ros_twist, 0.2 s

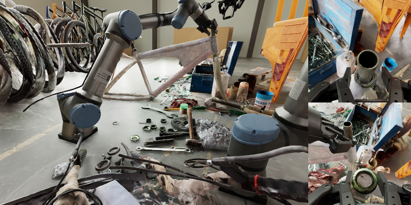R 587 -258 601, 69 7 -72, 33 -91 24, 44. L 719 -182 515, 58 -56 -59, -57 -80 20, 54. Camera -500 -259 477, 85 36 -38, 38 -92 0

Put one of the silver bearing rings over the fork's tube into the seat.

right_twist: {linear: {x: 0.000, y: 0.000, z: 0.000}, angular: {x: 0.00, y: 0.00, z: 0.00}}
right_gripper: {position: 0.004}
left_twist: {linear: {x: -0.017, y: 0.015, z: 0.015}, angular: {x: 0.00, y: 0.00, z: 0.00}}
left_gripper: {position: 0.054}
